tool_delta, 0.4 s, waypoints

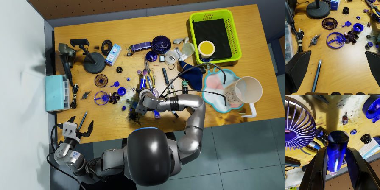R -3 859 165, -20 87 44, -94 -30 15, 25. L -265 769 11, 22 56 80, 97 -4 -24, 82. Camera 941, 0 99 16, 100 0 0

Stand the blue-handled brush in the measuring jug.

R422481446469475542475 L500500500
